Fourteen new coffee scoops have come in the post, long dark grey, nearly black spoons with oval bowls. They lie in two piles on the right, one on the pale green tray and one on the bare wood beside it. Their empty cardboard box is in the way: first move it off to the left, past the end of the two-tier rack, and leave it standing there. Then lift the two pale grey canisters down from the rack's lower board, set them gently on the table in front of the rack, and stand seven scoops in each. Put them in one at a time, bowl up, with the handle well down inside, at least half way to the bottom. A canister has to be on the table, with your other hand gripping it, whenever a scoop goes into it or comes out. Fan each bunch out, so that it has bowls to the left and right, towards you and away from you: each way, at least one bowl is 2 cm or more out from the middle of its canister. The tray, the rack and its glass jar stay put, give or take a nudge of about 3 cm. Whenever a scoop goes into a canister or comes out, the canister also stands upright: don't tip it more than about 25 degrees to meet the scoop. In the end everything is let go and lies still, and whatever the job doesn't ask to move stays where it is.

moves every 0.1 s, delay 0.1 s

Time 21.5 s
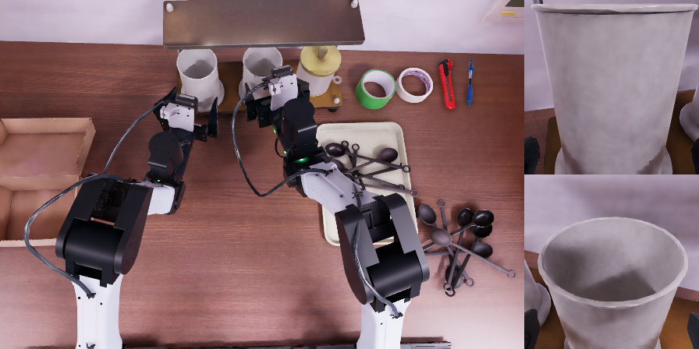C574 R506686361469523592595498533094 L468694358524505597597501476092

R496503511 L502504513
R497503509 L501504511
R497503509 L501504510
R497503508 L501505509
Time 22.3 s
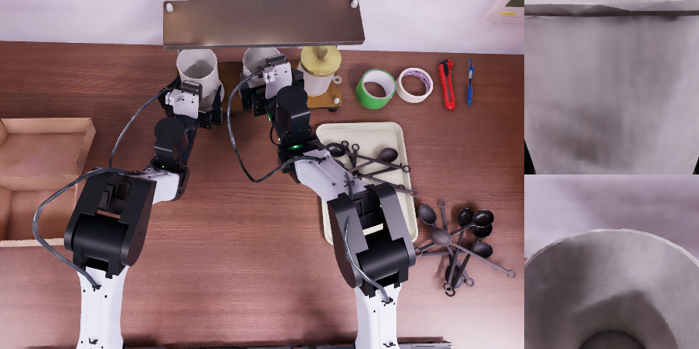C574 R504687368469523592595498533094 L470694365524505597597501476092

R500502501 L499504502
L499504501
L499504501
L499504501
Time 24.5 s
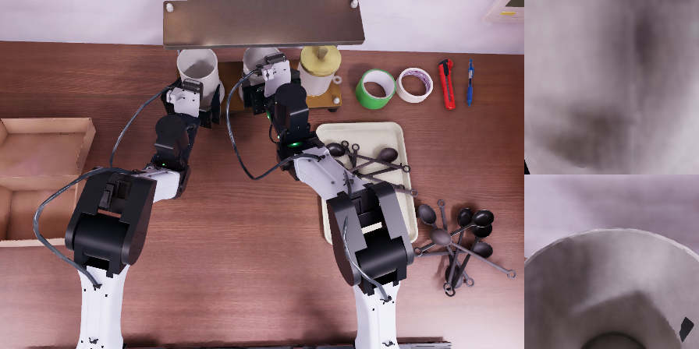C574 R503687369469525592594499533083 L470695366524508597597501476084

R501475499 L500474499
R501475499503500501490 L499475499504500500490
R501475499503500501490 L499475499504500500490
R501475499503500501490 L500475499504500500490
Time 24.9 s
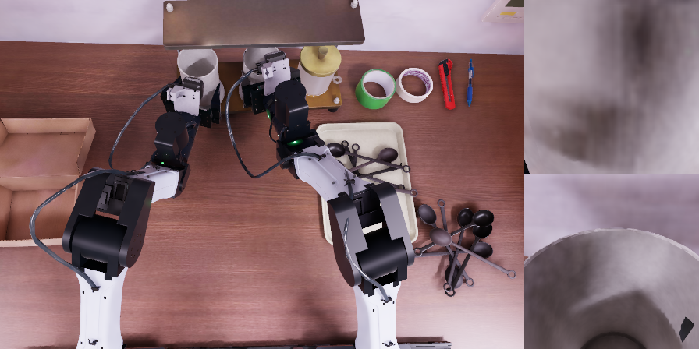C574 R503687369469526591594499533083 L470695366524510597597501476084

R501476499504500501490 L500475499504500500490
R501477500505500502490 L499476499504500500490
R501479500505500502490 L499477499504500500490
R501484500504500501490 L500483500503500500490
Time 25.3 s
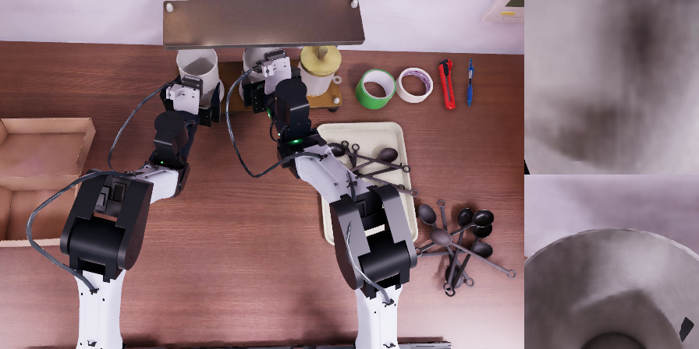C574 R504684369469525592594499533083 L470691366524508597597501476084

R501492500 L500491500
hold
R501504500 L500503499
R501504500 L500503499
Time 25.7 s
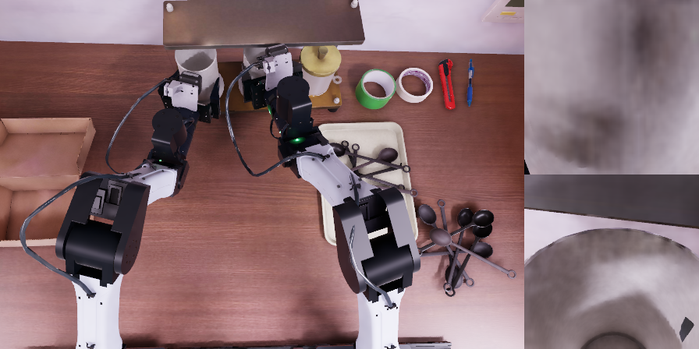C574 R503680369468523592594499533083 L470688366524506597597501476084

R501505500 L500502500
R501505500
R500504500
R500504500
R500504500
R500503500
R500503500
R504504492499499500490 L497501487500504500490
R507504484499498500490 L495502474500508500490
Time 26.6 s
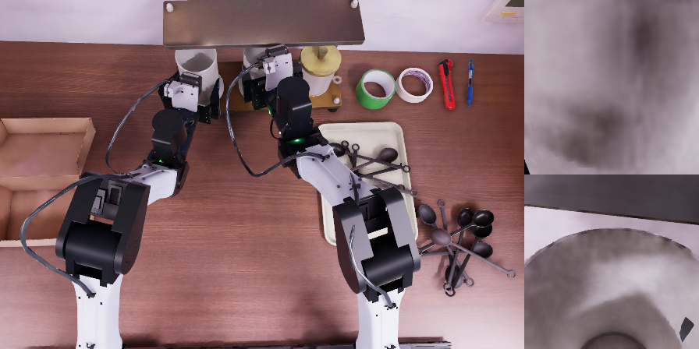C574 R504681368468523592594499533083 L470689365525507597597501475084

R507502478499497500490 L495501462501512500490
R506490479502496500490 L492495460502514500490
R506482482503496501490 L492493459502515500490
R505482488503497501490 L497494470502512500490
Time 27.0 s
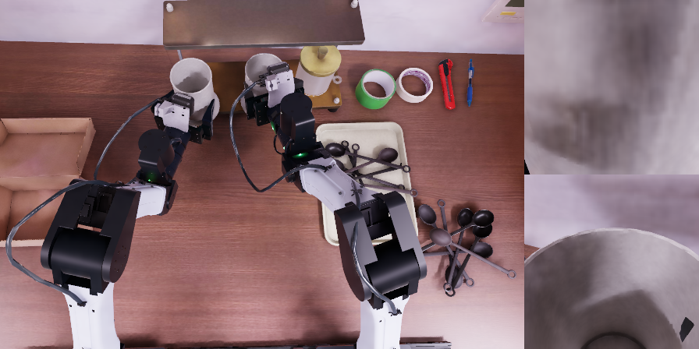C574 R505686361466526590593499536083 L467691354533508594594501466084

R508487485502497501490 L504497469501515500490
R510492479502496500490 L508500463501518500490
R511494476501496500490 L508501461501519500490
R509495474501493500490 L514503461501521500490
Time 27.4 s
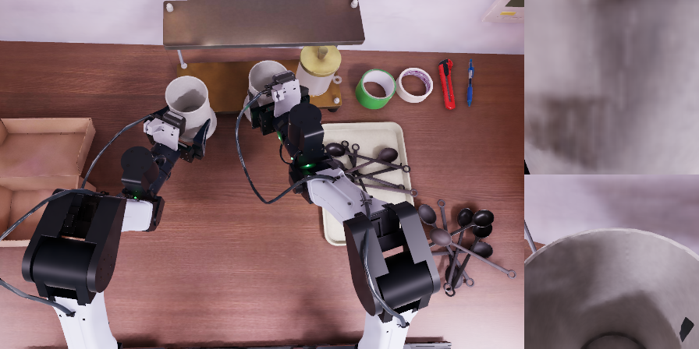C574 R507685355463525589592499539083 L467691343546508589589500454084

R508496471502490501490 L521505460501524500490
R505496478502491501490 L520504468501520500490
R503500477501489500490 L522505467500521500490
R502502475501488500490 L522506464501523500490
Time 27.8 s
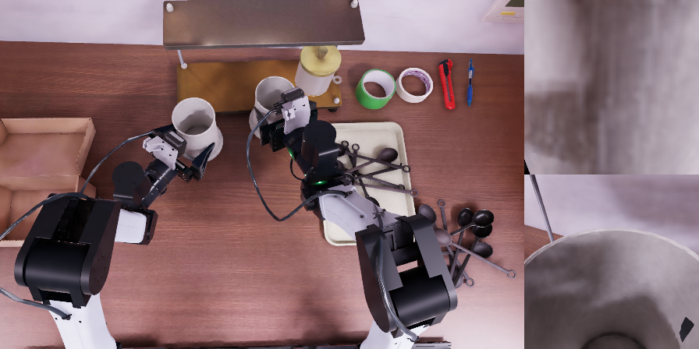C574 R510686345455524586589499546083 L472692331564507576577500436084

R501500479501489500490 L518505470501519500490
R500501481501488500490 L519507467500520500490
R498502481502486500490 L521511463499522500490
R498501484501488500490 L517511468499519500490
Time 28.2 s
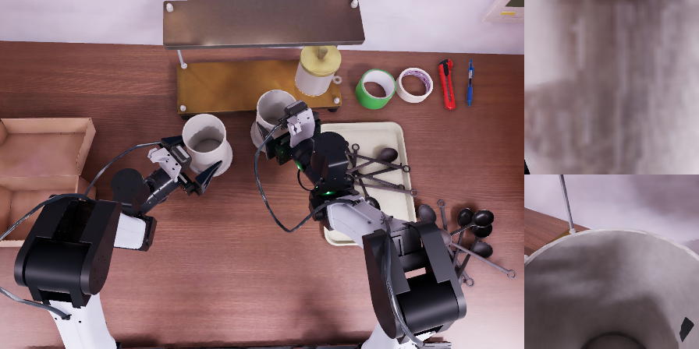C574 R511688339446524581583499556083 L478693321578506563563500422084

R498504483501487500490 L519512465499520501490
R497504481501486500490 L522516461498522501490
R498503484501488500490 L519516466498519501490
R498504483501488500490 L520516463498521500490
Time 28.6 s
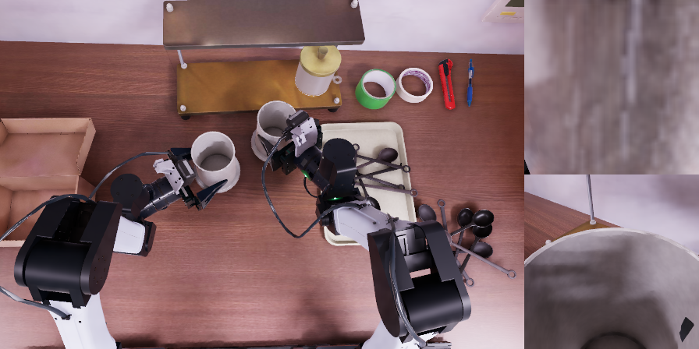C574 R511691333437525574576499565083 L482693313587505548548502412084

R497505481501486501490 L524519458498523500490
R498505484500488501490 L522521462496521501490
R498507486500490500490 L522524460495521501490
R497509489500492500490 L520524461495520501490
